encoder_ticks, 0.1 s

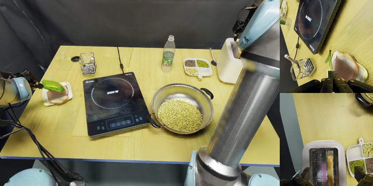R joints 65 -62 67 -95 -90 -15, 680 -474 243, 0 0 -100, 17 99 0, 88. L joints 116 -86 134 -161 -130 -33, 429 475 152, 55 -44 -71, -55 45 -71, 2. Camera -110 28 723, 67 1 -74, 2 -100 1
2788,1342,2812,971,1023,1878,88,3373,1068,3577,218,566,1678,2

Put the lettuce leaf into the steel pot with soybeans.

2788,1342,2812,971,1023,1878,88,3373,1065,3575,223,566,1678,0
